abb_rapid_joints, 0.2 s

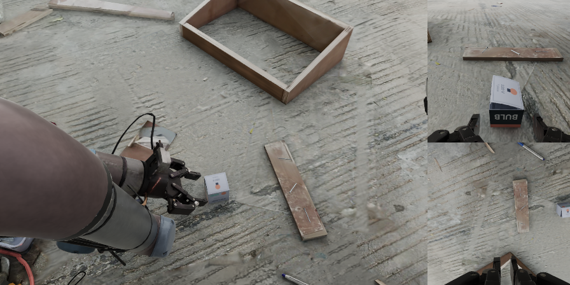R joints 44 -127 111 -94 -70 -40, 372 -297 425, 49 0 -87, 1 100 1, 15. L joints 74 -57 130 -193 -136 -127, 486 41 37, 13 -78 -61, -99 -17 0, 71. Camera 59 38 759, 62 -4 -78, -7 -100 0
T_ROB_R: MoveAbsJ [44.0,-127.4,110.8,-94.3,-69.7,-40.4], vmax, fine, tool0;
T_ROB_R: g_MoveTo 15.0;
T_ROB_L: MoveAbsJ [73.9,-56.7,130.3,-192.9,-135.9,-127.3], vmax, fine, tool0;
T_ROB_L: g_MoveTo 70.7;

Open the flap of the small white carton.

T_ROB_R: g_MoveTo 12.5;
T_ROB_L: MoveAbsJ [72.7,-55.2,130.2,-195.7,-135.1,-129.3], vmax, fine, tool0;
T_ROB_L: g_MoveTo 62.6;
